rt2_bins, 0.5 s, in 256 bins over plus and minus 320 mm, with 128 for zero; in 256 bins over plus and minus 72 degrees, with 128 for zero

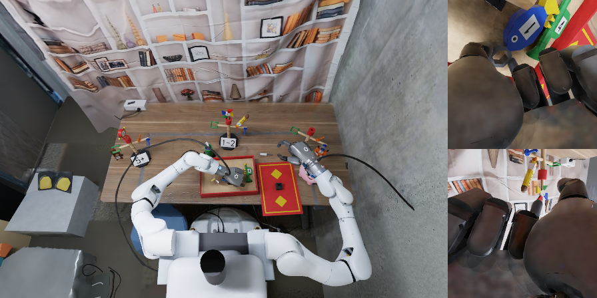R 460 -281 327, 39 65 -65, -86 1 -52, 32, tips -38 -143 234, -37 -184 233, -9 -140 134, 11 -142 126, 27 -153 114. L 387 -73 76, 24 -5 -97, -6 -100 3, 29, tips -40 150 227, -40 189 228, -13 148 138, 9 151 137, 24 157 120. Camera -110 -33 1416, 47 2 -88, 0 -100 -2

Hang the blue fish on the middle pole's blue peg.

0 128 128 128 128 128 128 164 128 128 128 128 128 128 128 128 128 128 128 128 128 128 128 128 128 140 128 128 128 255 128 128 128 128 128 128 128 128 128 128 128 128 128 128 128
